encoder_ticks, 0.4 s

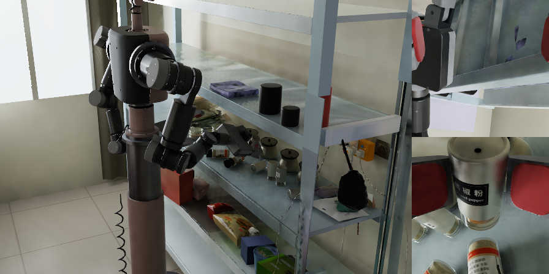R joints -109 95 -141 90 -69 -21 -84, 509 -26 109, 78 53 -34, 23 -74 -63, 8. L joints -63 -90 143 -42 2 -88 -99, 303 79 183, 68 -63 37, 9 57 82, 106. Torso joints 233. Base. Camera -513 -1776 869, 38 86 -34, 91 -41 0
813,3124,440,3078,1265,1810,1093,8,1330,1029,3670,1572,2069,1045,926,106,233,0,0,2048

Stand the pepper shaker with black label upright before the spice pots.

891,3120,366,3009,1260,1719,1003,0,1330,1029,3670,1572,2069,1045,926,106,233,0,0,2048
